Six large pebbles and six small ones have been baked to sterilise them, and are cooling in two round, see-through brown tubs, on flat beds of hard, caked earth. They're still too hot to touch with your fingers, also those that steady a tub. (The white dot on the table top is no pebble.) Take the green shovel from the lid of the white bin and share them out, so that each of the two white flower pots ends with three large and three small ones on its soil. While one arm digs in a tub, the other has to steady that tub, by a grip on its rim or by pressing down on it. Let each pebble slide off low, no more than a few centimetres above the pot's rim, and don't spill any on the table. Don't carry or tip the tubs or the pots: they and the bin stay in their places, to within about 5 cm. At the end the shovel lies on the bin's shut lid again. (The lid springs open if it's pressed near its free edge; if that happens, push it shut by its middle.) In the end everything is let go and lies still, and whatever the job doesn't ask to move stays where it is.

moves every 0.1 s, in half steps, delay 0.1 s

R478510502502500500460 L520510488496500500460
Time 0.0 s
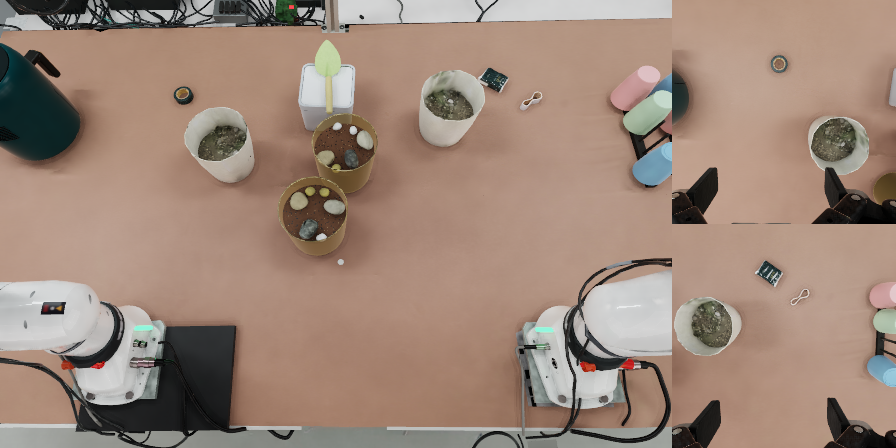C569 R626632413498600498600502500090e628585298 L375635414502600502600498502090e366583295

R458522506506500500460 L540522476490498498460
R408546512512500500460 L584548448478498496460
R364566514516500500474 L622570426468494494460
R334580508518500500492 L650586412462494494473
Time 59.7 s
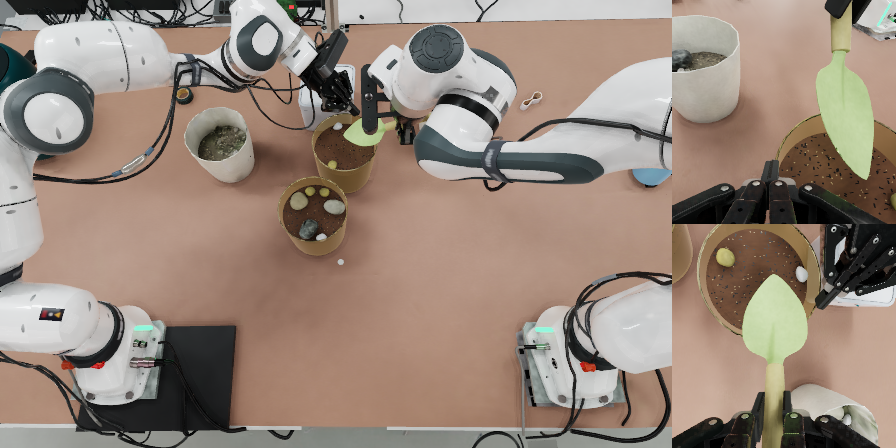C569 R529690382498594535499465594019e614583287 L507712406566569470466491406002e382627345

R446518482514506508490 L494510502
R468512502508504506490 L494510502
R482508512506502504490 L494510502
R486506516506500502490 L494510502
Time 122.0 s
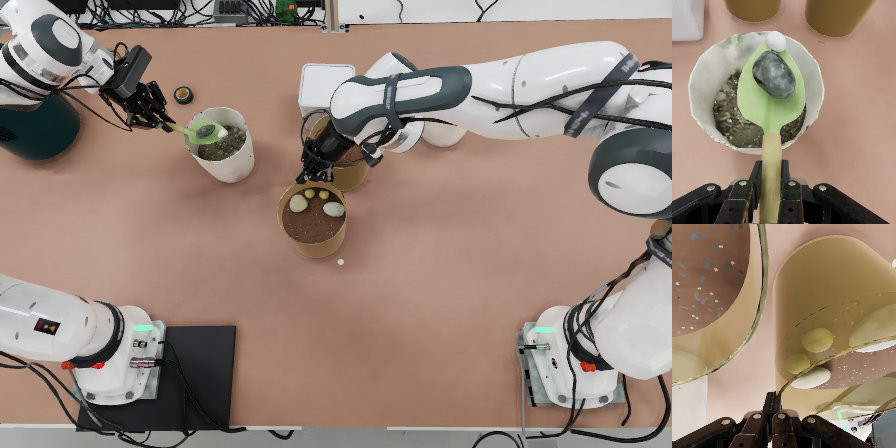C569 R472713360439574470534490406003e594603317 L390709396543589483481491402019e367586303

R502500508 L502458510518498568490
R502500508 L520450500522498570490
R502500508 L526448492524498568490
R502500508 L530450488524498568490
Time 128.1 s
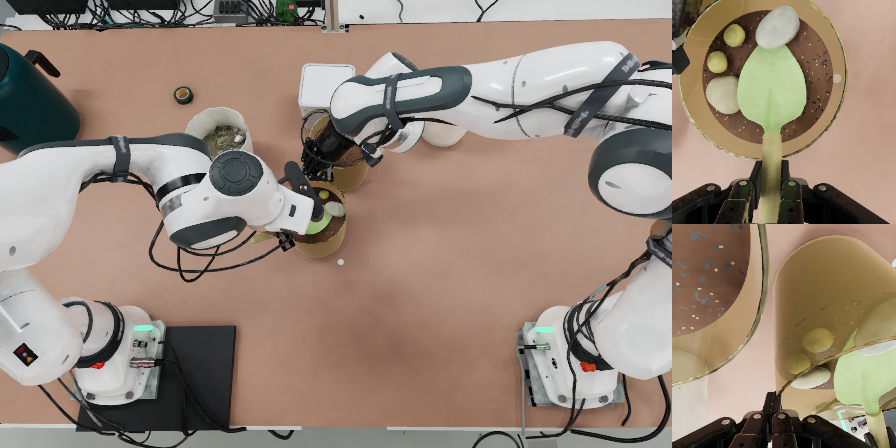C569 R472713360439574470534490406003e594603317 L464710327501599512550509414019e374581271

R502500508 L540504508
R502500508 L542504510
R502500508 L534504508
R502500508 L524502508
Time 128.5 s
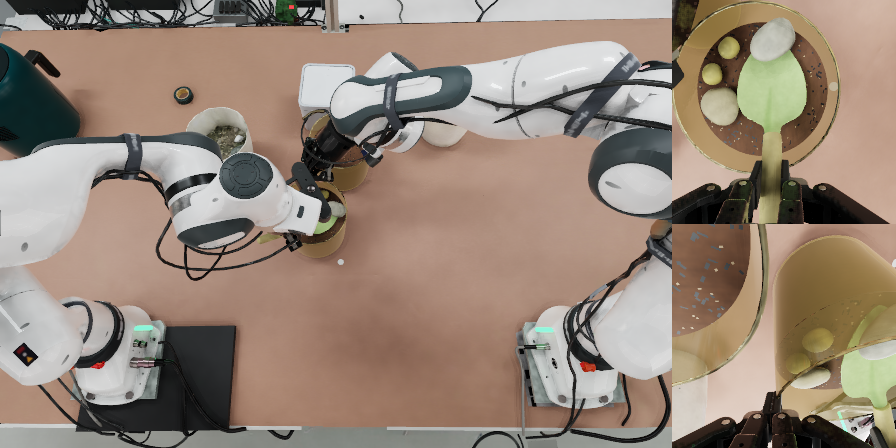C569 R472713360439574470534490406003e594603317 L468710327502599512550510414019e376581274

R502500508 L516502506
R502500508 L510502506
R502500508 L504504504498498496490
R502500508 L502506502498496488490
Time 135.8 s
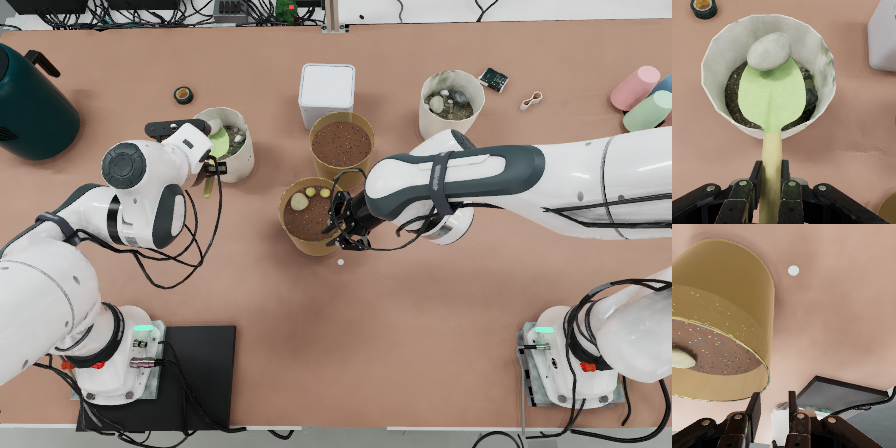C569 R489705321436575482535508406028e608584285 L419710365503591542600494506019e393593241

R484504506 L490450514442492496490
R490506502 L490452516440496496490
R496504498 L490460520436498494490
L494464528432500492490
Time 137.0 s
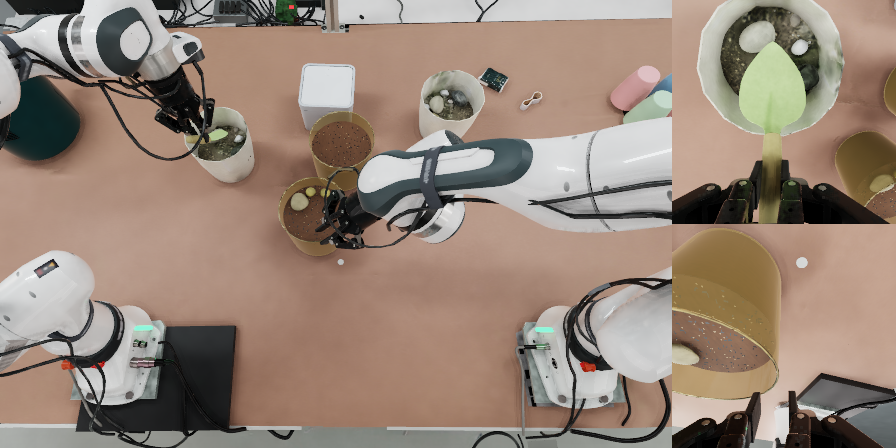C569 R486706322435574483534508406028e606585288 L418697377515595474598488513019e376582289

R504496500 L496496480496496514490
R504496500 L492496486498496512490
R504496498 L488496492498498510490
R504498498 L486498498500498506490
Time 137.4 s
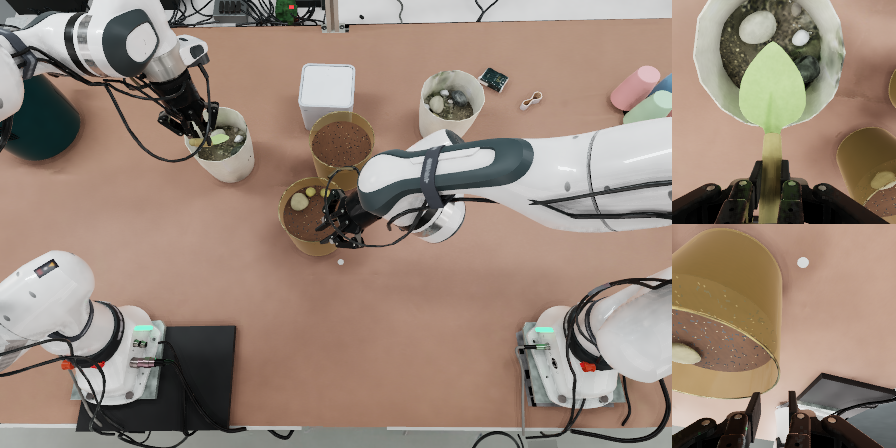C569 R486706323435574483534509406028e606585288 L419696375511595472599493514019e376582290

R506500496 L490498500
R506502496 L494500502
R506502496
R504502496
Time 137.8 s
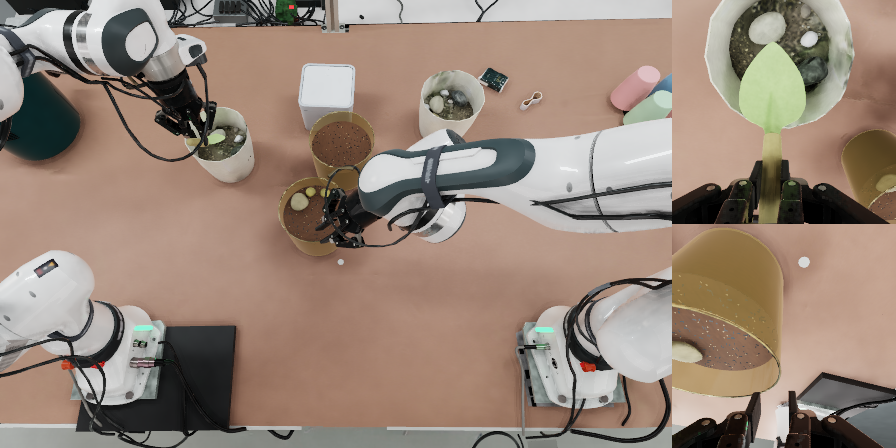C569 R486706323434574483534509406028e606585287 L417696375509596472599495515019e376582289

R502500496
hold
hold
hold
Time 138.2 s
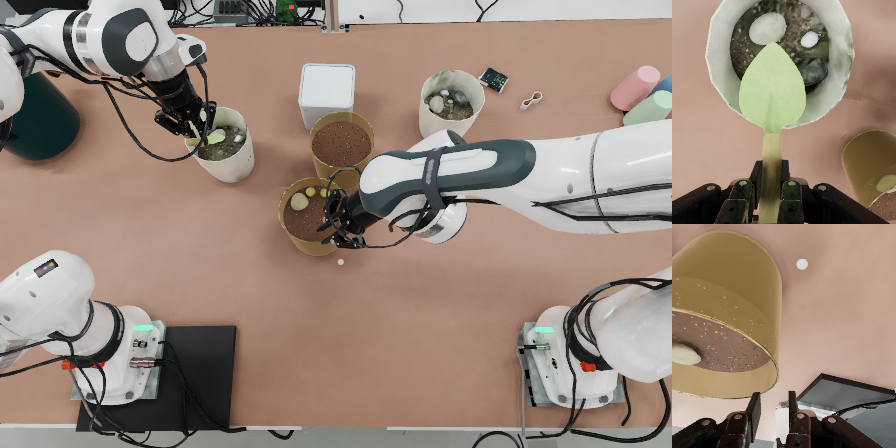C569 R487706323435574483534509406028e606585287 L417696375509596472599495515019e377582289

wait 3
R500508500 L500482498
R500516502 L498460496502502498490
R500530502 L504430486504506494490
R498542502 L510406478508510492490
R496548504 L542418446514516488490
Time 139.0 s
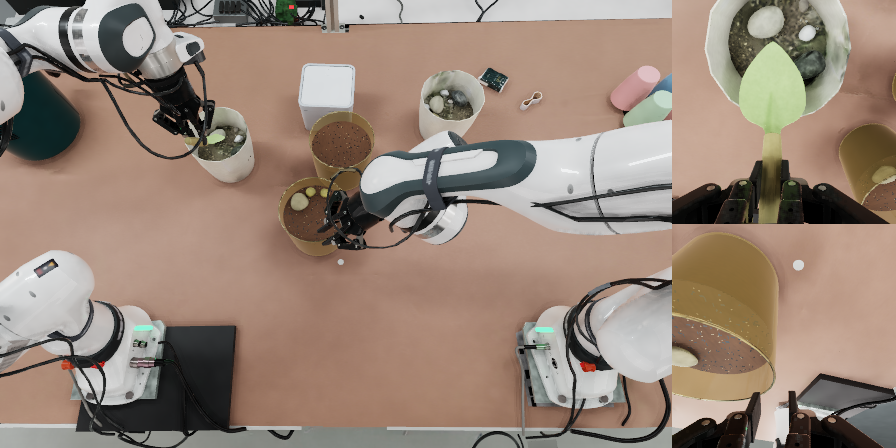C569 R488707322435574483533508406028e606585287 L418692373511595471599493515019e380583285

R492550506 L574438416520520486490
R490542508 L594466390522524482490
R488534510 L596490374524526482490
R486524510 L590504374522526480490
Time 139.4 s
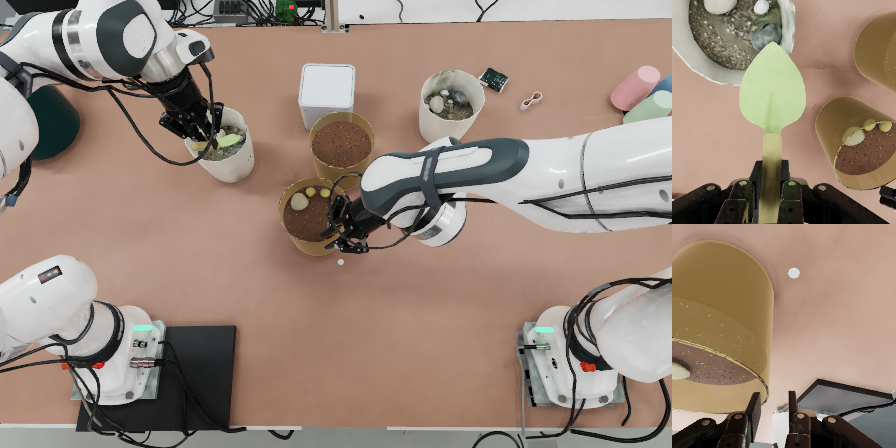C569 R489711321435574482534507406028e605586289 L430683362517595475599484505019e390585268

R484518512 L584512380520526476490e498536354
R484516512504498500473 L584516390518524472490e478530378
R484516512504498500473 L588518396516524470490
R482514510504498500474 L584524404512524470490
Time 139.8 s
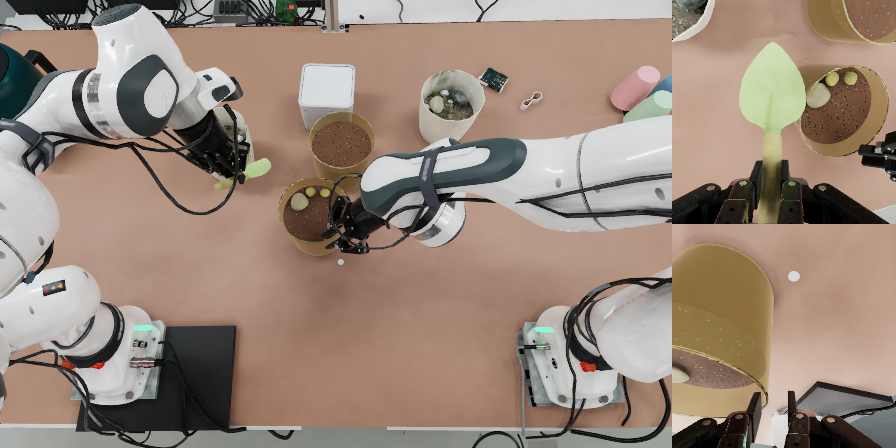C569 R489711322435574483534508406018e604586289 L446685343524595480596474491019e393590247

R486516502500498500492 L582528410510524472490
R492516498 L578534418508522472490
R496518498 L576538422506522472490
R500500500500500500500 L500500500500500500490
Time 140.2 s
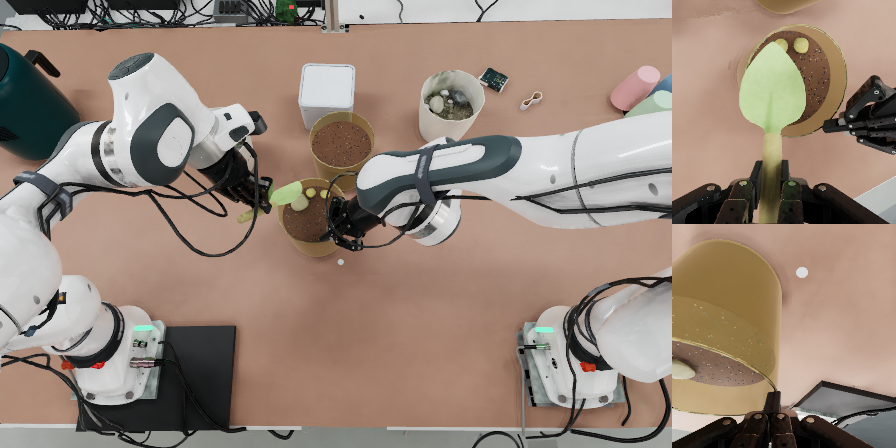C569 R487711323435574483534509406002e604587290 L460689329534592480590462478019e389592238

L500500500500500500490
L494488514
L504490502
L506490498
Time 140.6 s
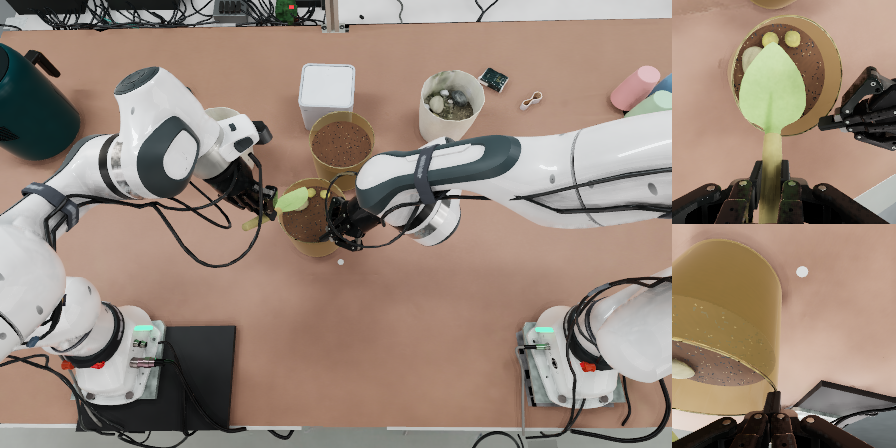C569 R487711323434574483534509407002e604587291 L461691328535592481589462477019e388593237

L506490498
R502500500500500500526 L516490486500502494490
R502498500500500500526 L524488474502504490490
R502498500500500500525 L534492462504506484490
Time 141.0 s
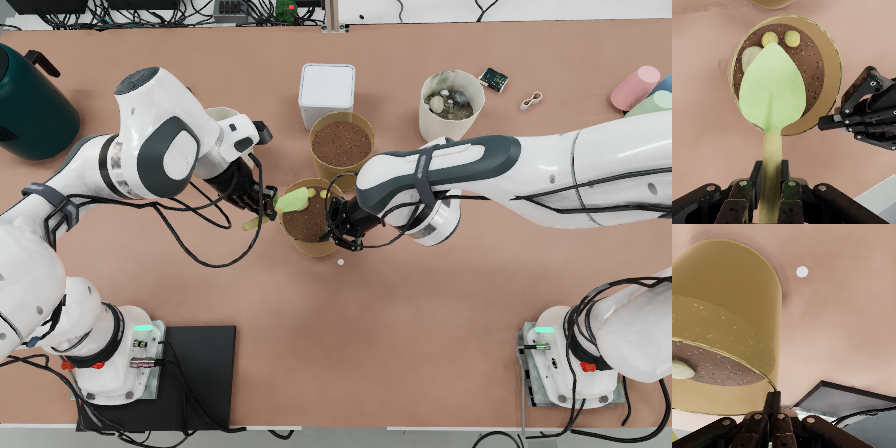C569 R487711322435574483534509407009e603587291 L461691327535592481589461476019e388593236

R500494502500500500511 L538498454508506480490
R500496502 L530504458508506482490
R500500502 L518510464510506484490
R500506502 L506508478508504490490
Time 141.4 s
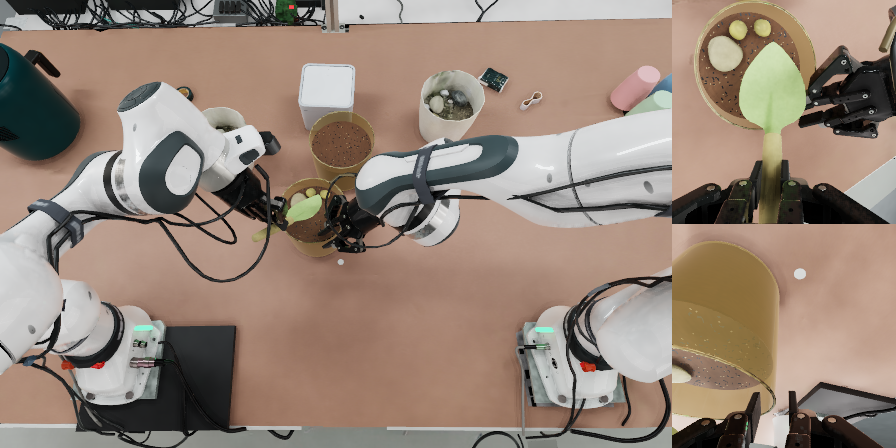C569 R487712322435574483535508407028e603587291 L467690321541589481585455473019e385594234

R500512502 L500504490506502492490
R500510500 L498502496504500494490
R498506500
hold
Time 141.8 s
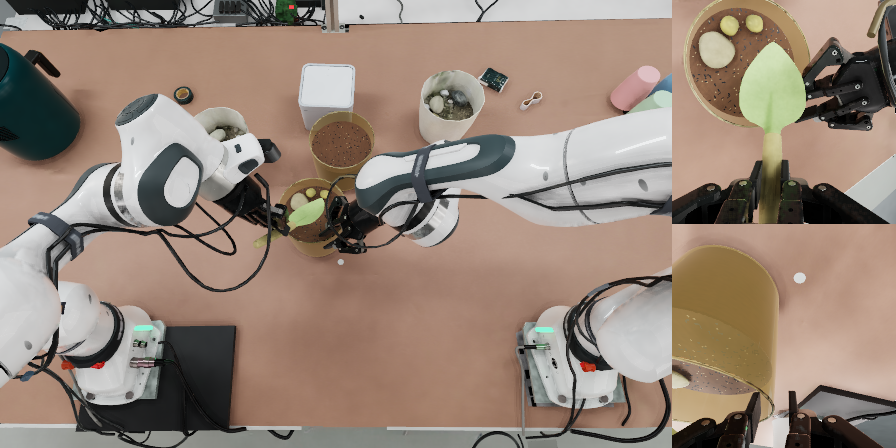C569 R488714322435574483535509407028e603587292 L468691320542589483584454471019e384595231

R496494502
R496492502
R498494502 L496498498
R498494500 L498498498
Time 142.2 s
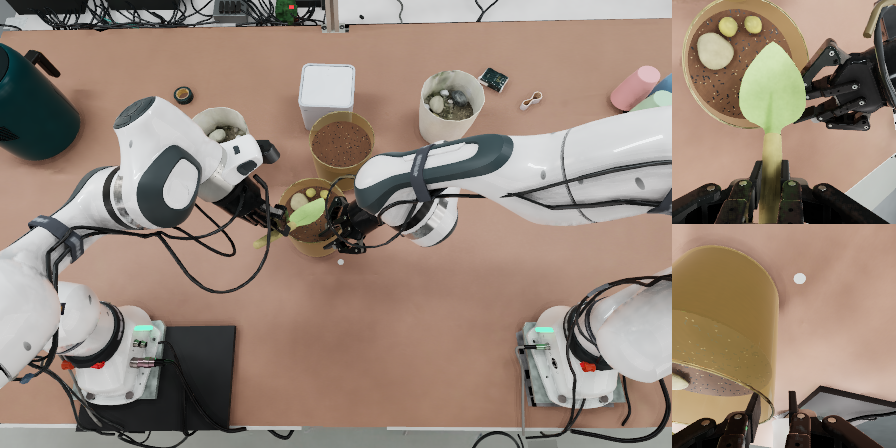C569 R487714322435574483535508407028e602588293 L468691319544588483583453471019e383595231

R500496500
hold
hold
hold
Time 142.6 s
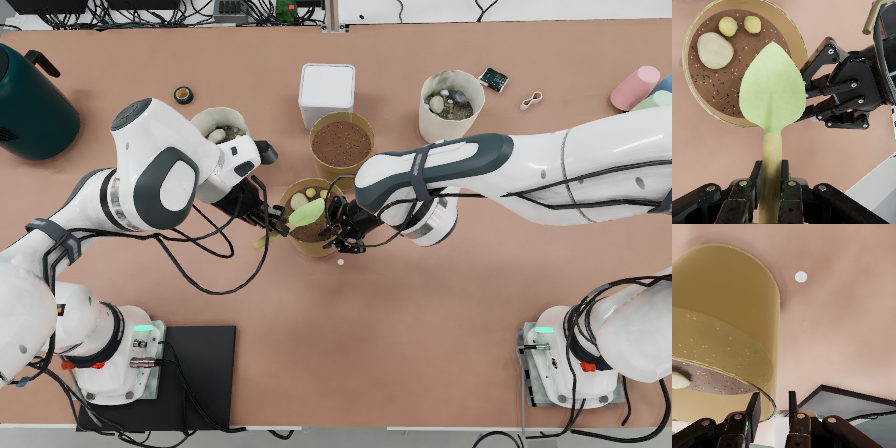C569 R487714322435574483534509406028e602588293 L468691319544588484583453471019e382595230

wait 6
R502498500500502500473
R502498500500502500473
R502498498500500498474
R502498498500500498492
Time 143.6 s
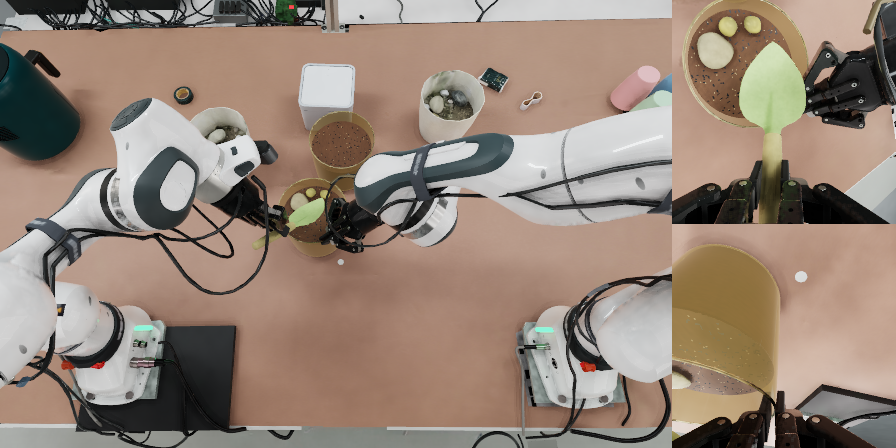C569 R487714323434574483534509406007e602588293 L468691319544588484583453471019e382595230

hold
hold
hold
hold
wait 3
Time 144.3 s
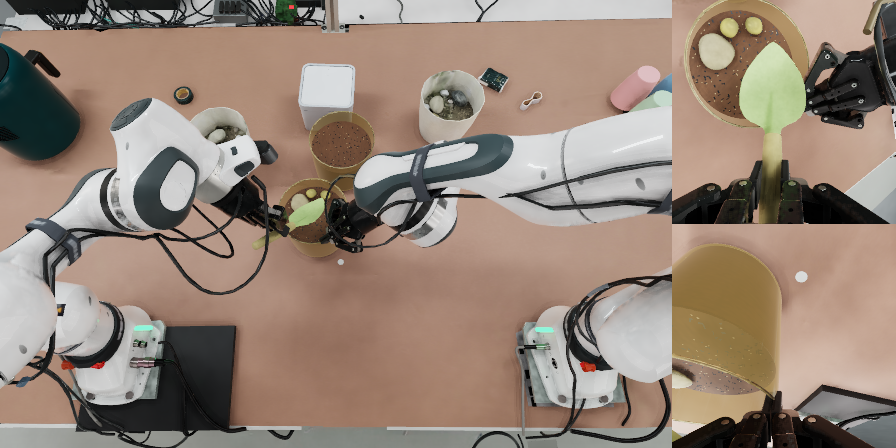C569 R487714323435574483534509406004e602588292 L468691319544588484583453471019e382595230

hold
hold
hold
hold
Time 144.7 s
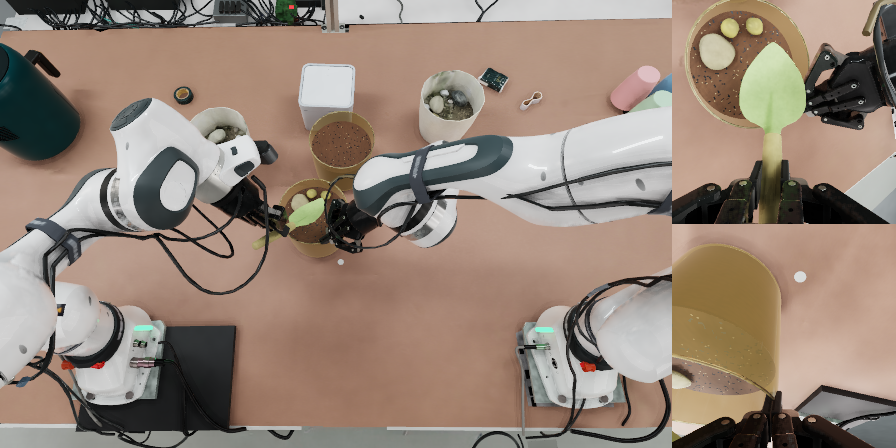C569 R487714322435574483534508406004e602587292 L468691319544588484583453471019e383595230

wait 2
L490504506494508504490
L480508512488516508490
L476528512486518510490
L482544512486518510490
L494554506486516506490
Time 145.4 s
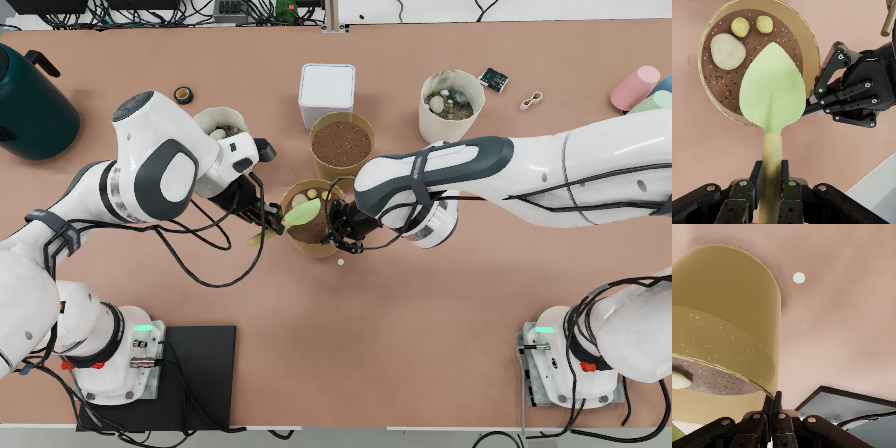C569 R487714322435574483534508406004e602587292 L464693321541589480583454469019e384594233

L502556498490512506490
L506548498492510504490
L506538498492510504490
L502530504498512502490
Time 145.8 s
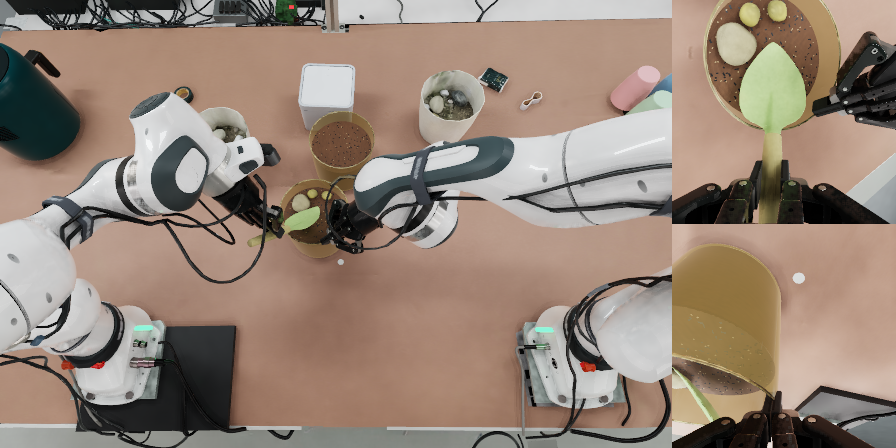C569 R487714322435574483534508406004e602587292 L463701321539588474583454468019e387590242

L498526512502514500490
L490528526506520494490
L482530536508524490490
L480530538508522490490
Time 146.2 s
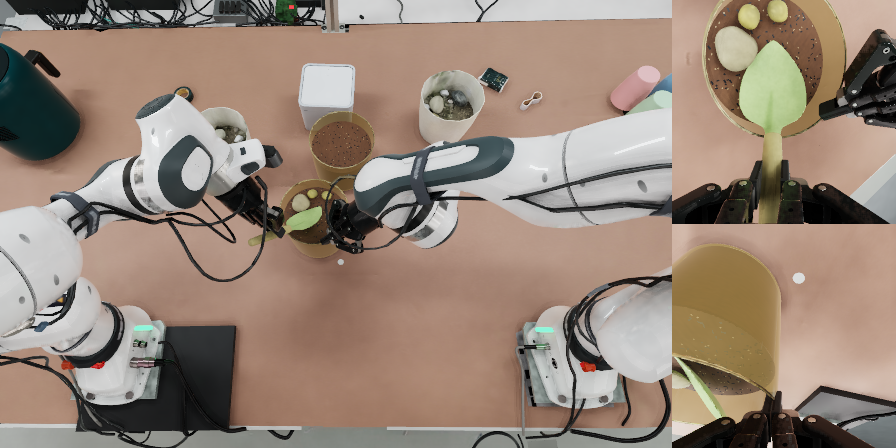C569 R487714322435574483534508406004e602587292 L463704324539588474580453462019e388588247

L482530538506518492490
L486526534504514494490
L490522532502512496490
L494516532500510500490
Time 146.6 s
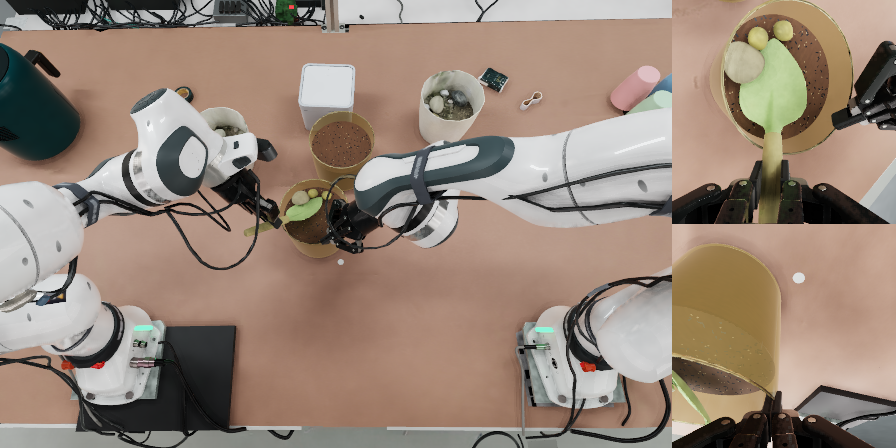C569 R487714322435574483534508406004e602587292 L461707330543587475574451455019e388586255

L498512534500508502490
L502506538498506502490
L504504540498506502490e484486580
L506504530498506502490
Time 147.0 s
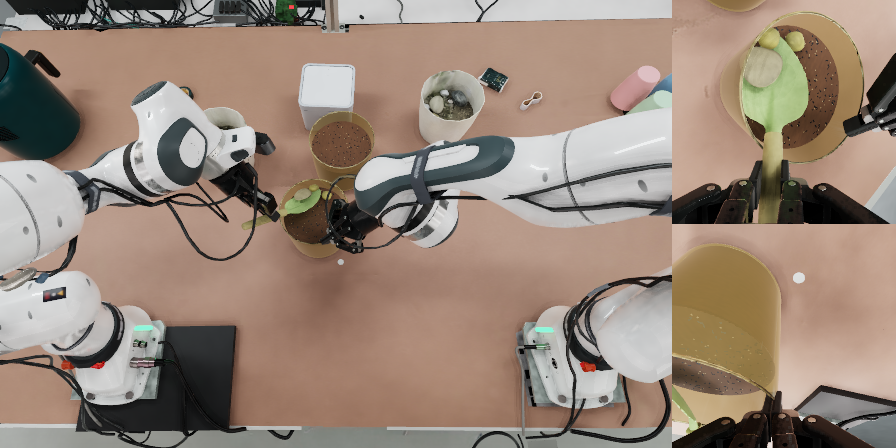C569 R487714322435574483534508406004e602587292 L459708335542587474573451453019e387584261

L506504518
L504504510
L504502508
L502502506
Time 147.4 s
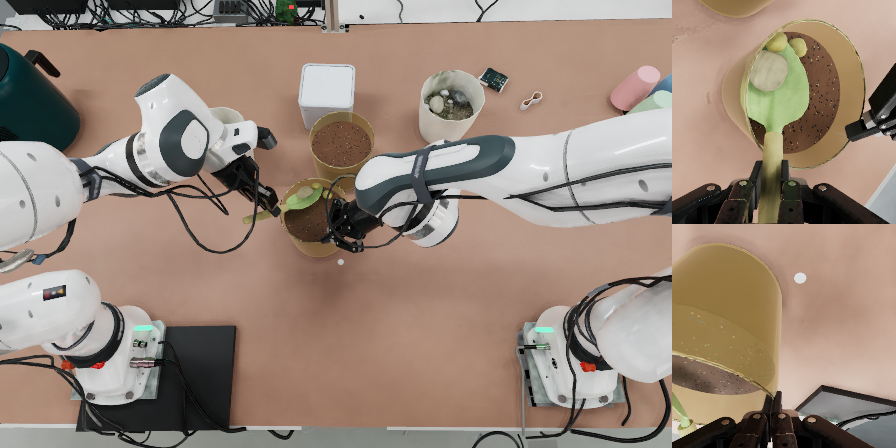C569 R488714323435574483534508406004e603587292 L460709337542587473572450452019e386583267

L502502506
L502502506
L504502504
L504502500506500504490
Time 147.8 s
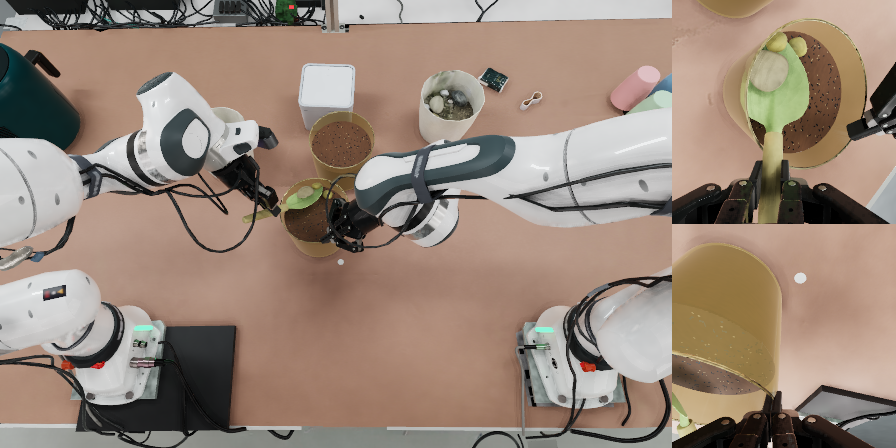C569 R488714323435574483534508406004e603587292 L459709338541587473572451451019e386583268

L502500496512502508490
R498502496 L502498494520502512490
R498502496 L502498490524504514490
R498502496 L498496488528506516490
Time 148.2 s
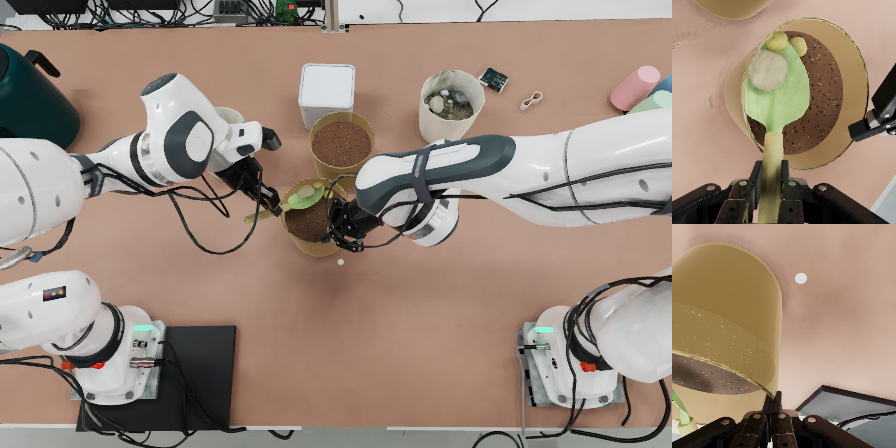C569 R488714323435574483533508406004e603587292 L461709338539589475572454448019e385583268

R498502496 L490494486530506518490
R498502496 L484494486532506520490
R498502496 L478496486534506522490
R496500496 L476498488534506524490
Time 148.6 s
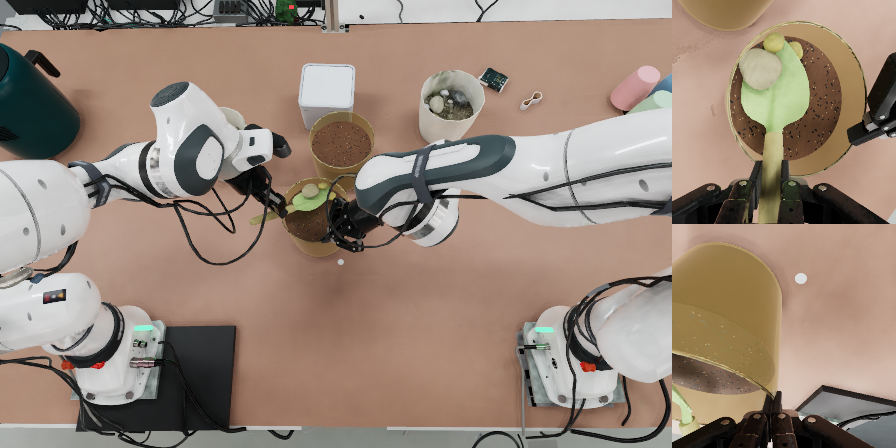C569 R488714323435574483534508406004e603587292 L463709337534592483572463441019e387584262

R496500498 L474500490532506524490
L472502490532504524490
L472502492532504524490
L470502494532504524490
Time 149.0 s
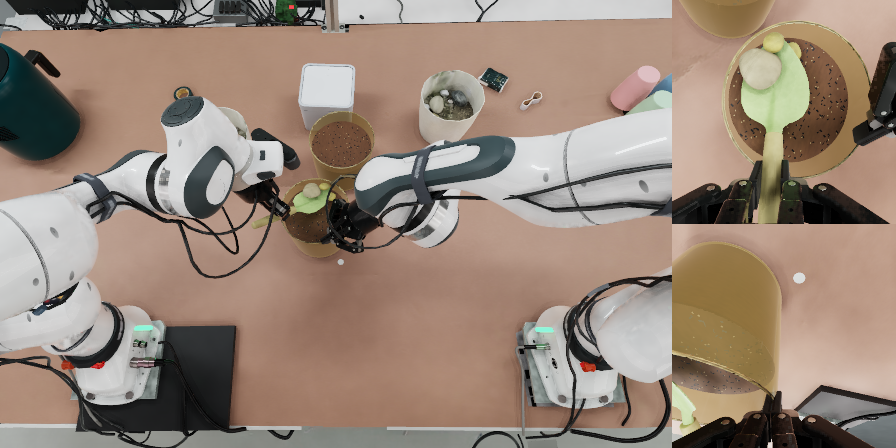C569 R488714322435574483534508406004e603587292 L464709336526596493572476435019e389586253

L470504494532504524490
L468504494530504524490
L466504496530504524490
L466504490528504520490
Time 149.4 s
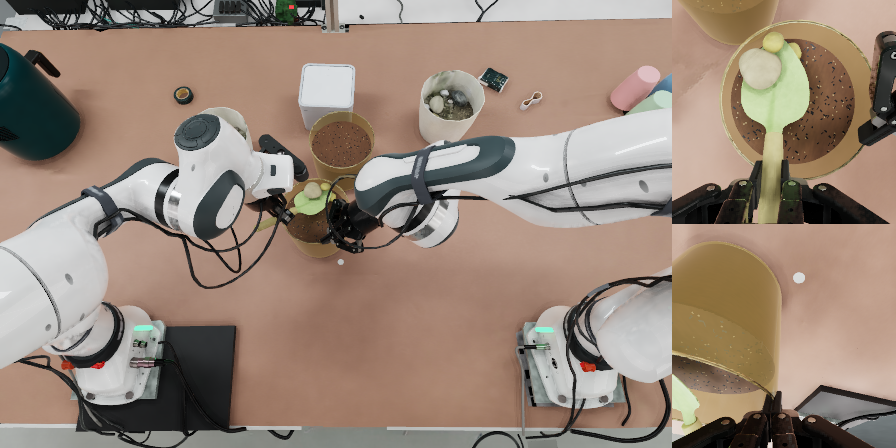C569 R488714322435574483534508406004e603587292 L465709335518598503571489431019e391590245

L468502484526502516490
L468500476526500512490
L468498472528500510490
L468496466532500506490
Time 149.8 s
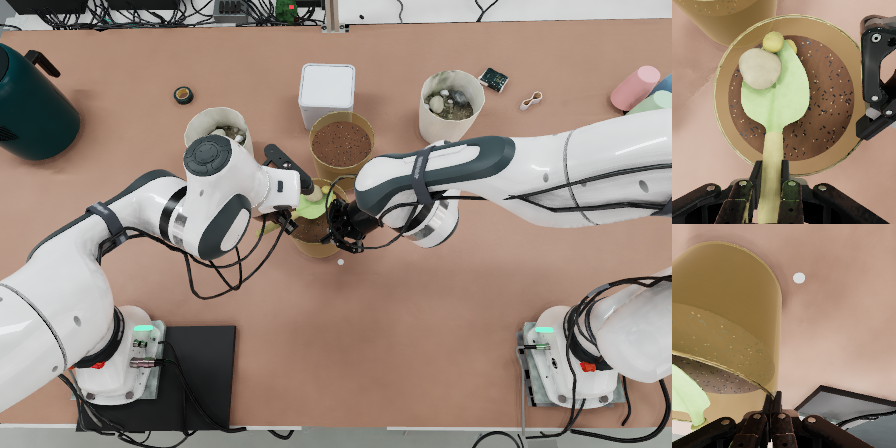C569 R488714322435574483534508406004e603587292 L465709332514598511570498428019e390593238

L468496462534498500490
L466496466536496490490
L462496474540494484490
L458486484532494476490
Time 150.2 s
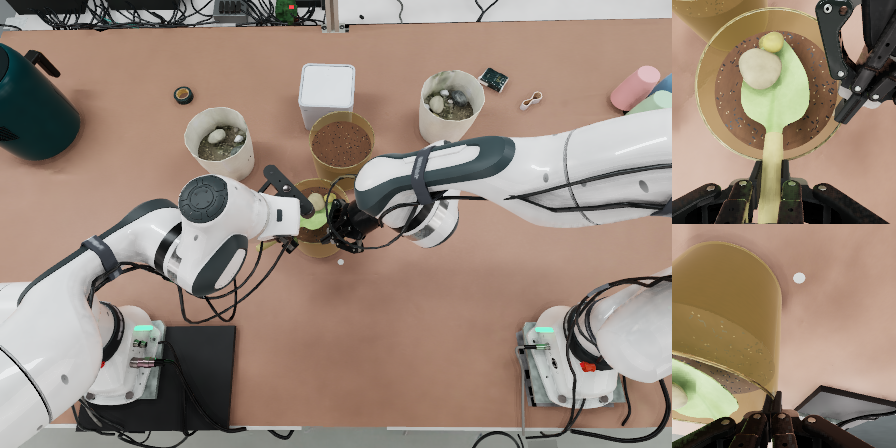C569 R488714322435574483534508406004e603587292 L466709325517596522569504427019e385596229

L456474490524494472490e412540428
L458466500514494476490
L462464506506498482490
L468470510504500488490
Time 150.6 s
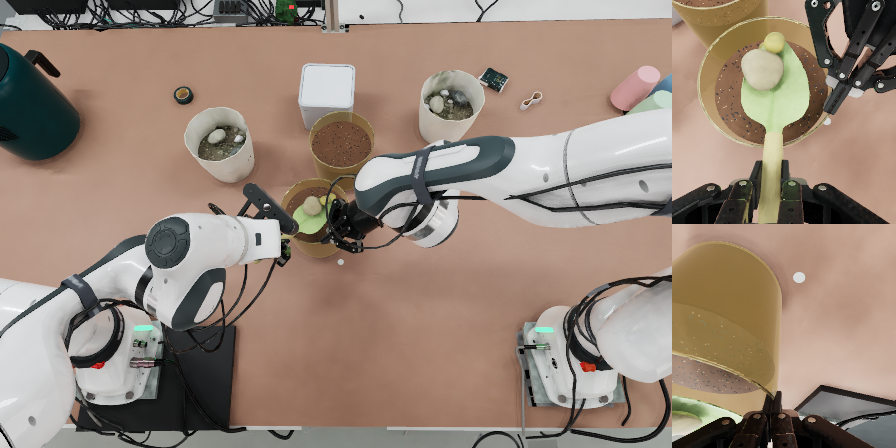C569 R487714322435574483534508406004e603587292 L464708321528591530572501430019e376599223

L474476514506502494490
L476482512506502496490
L478486510508502498490
L478486508508502498490
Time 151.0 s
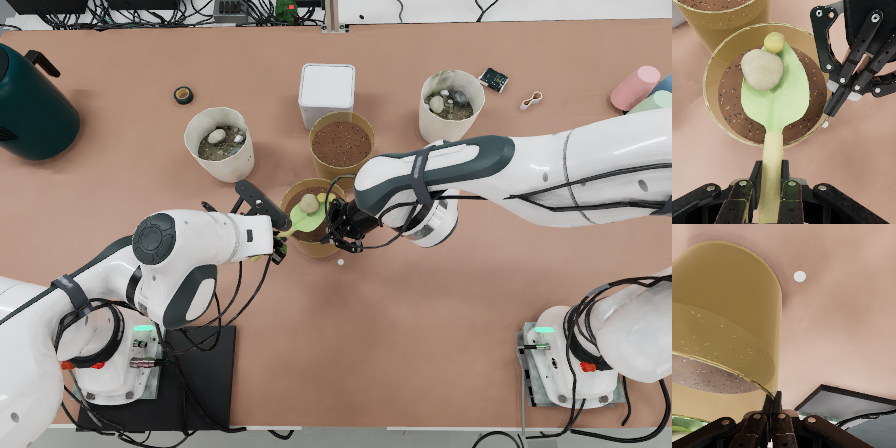C569 R487713322435574483534508406004e602587292 L464706321531590530572498431019e373598223

L478488508508502498490
L478486508508502498490
L482486508508502500490
L490486506
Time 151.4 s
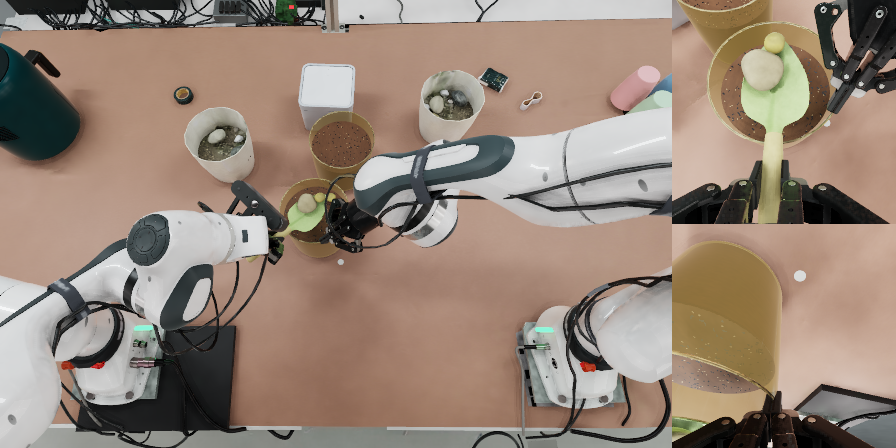C569 R487713322435574483534508406004e602587292 L462706322532590531572499430019e372599221

L498488504
L502492502
hold
hold
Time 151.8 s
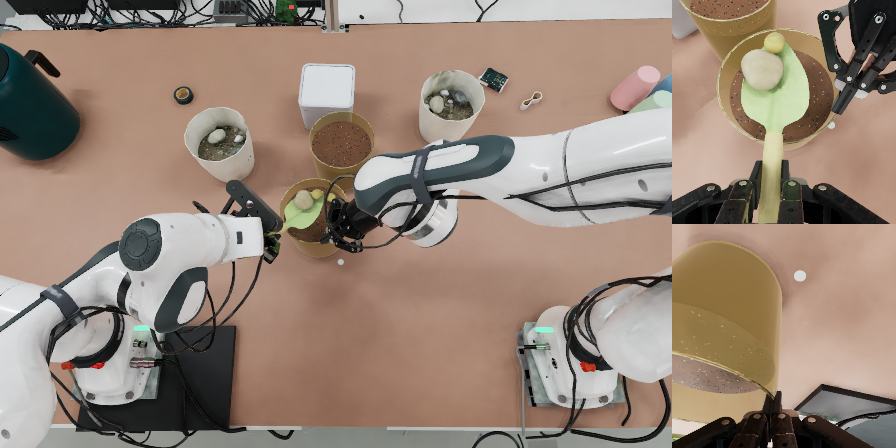C569 R487713322435574483534508406004e602587292 L461704323532589533571501430019e370602218

L502504500
L502504500
L504504500
L504504500
L504504500
L504504500
L504504500
L504504500
L494504506496502498490
L486504512496506498490
L460502532494516496490
L434504548494522496490
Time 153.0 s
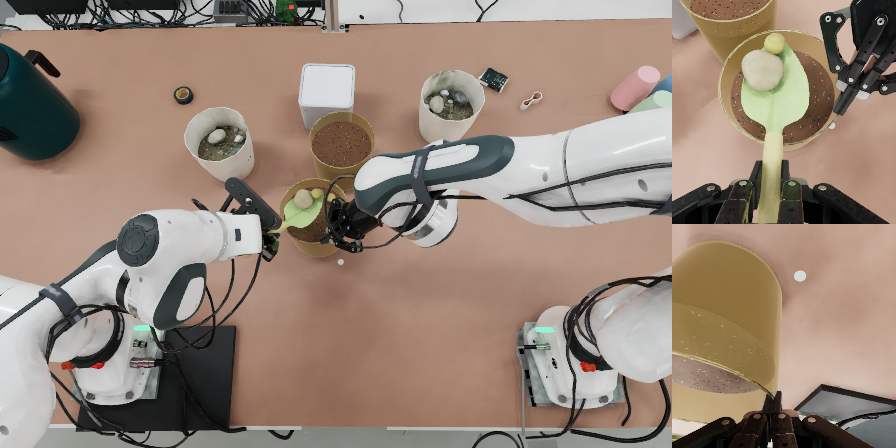C569 R487713322435574483534508406004e602587292 L460704324533589532570500429019e370601219

L400508572492532494490
L378514584490540492490
L364518596490548492490
L360518604490552492490
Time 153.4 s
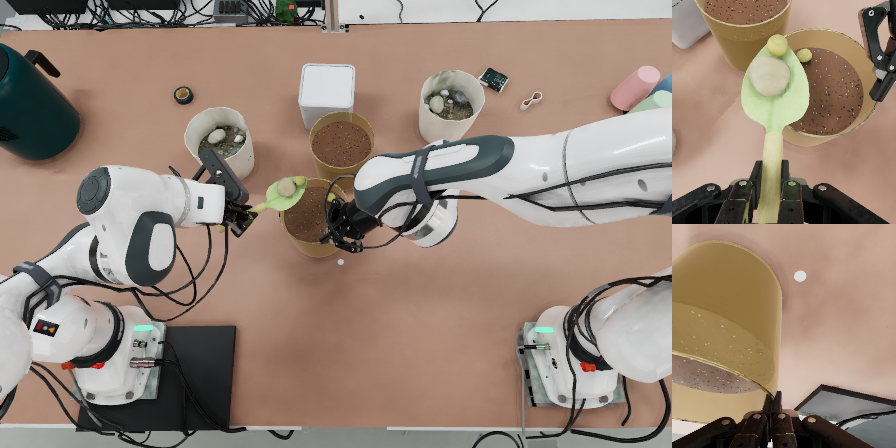C569 R487714322435574483534508406004e602587292 L445703337540588524557496418019e369594228

L362516616492554494490
L364512628492554496490
L374508642494556498490
L380506652494558500490
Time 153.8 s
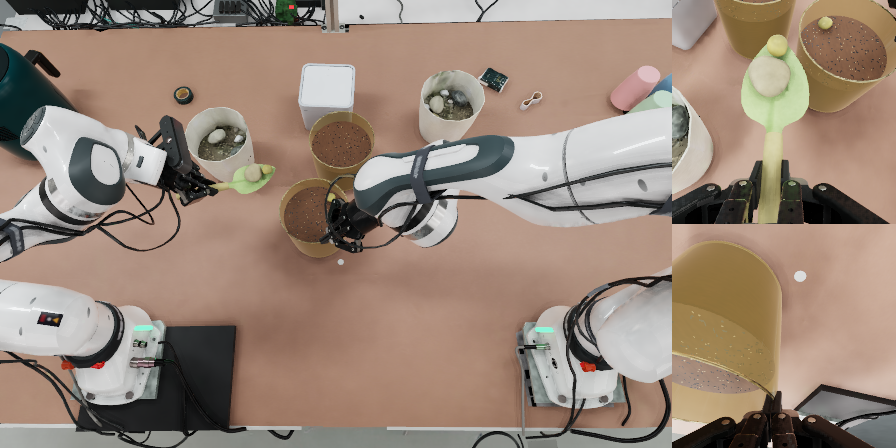C569 R487714322435574483534508406004e602587292 L422704353548587509533492406019e370586246

L388512660494560500490
L392518664494562500490
L396528668494562500490
L400532670494564500490
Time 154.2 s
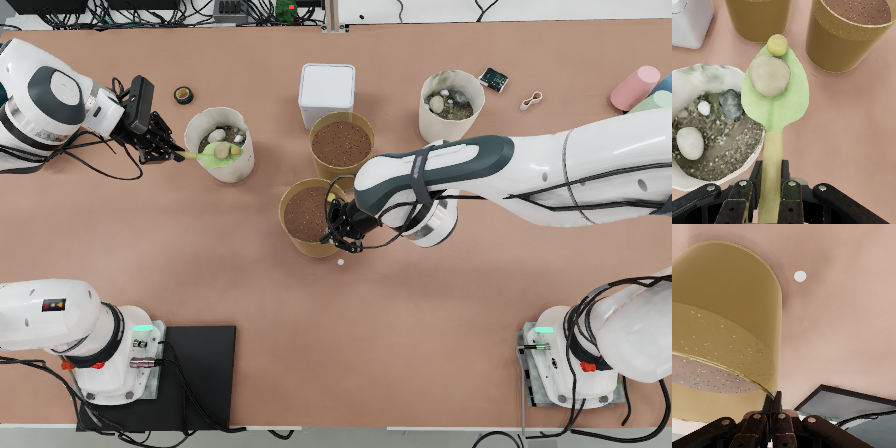C569 R487714322435574483534508406004e602587292 L401704374548588496504493400019e369581275

L410536662494562500490
L420536656494562502490
L444520626502550518490
L464502598508538534490
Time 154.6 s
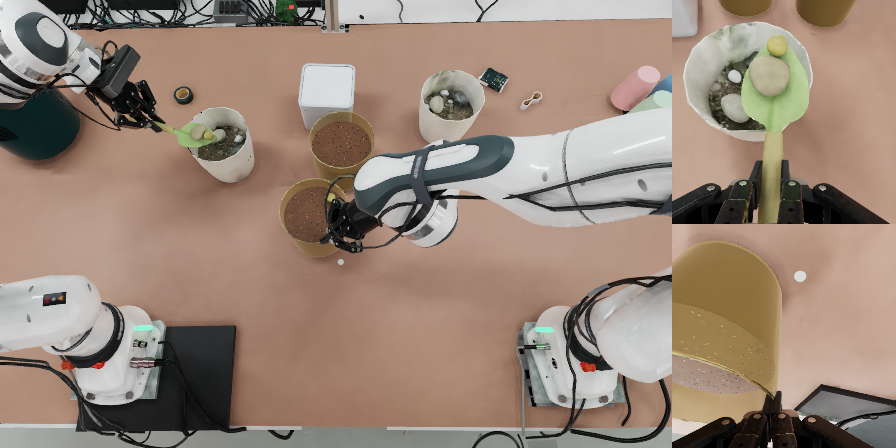C569 R487714322435574483534508406004e602587292 L383708397544588481475492403019e362586303

L496476556518524548490
L520452522524514558490
L538436500528506564490
L546428484532502566490
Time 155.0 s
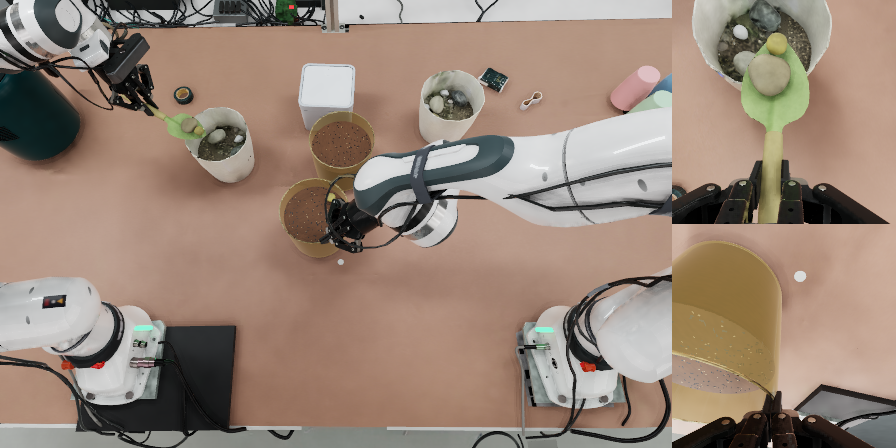C569 R487714322435574483534508406004e602587292 L378708408521596483464491407019e362589311

L552428470534502566490
L552432464536500566490
L550446466532500556490
L548458472528500546490
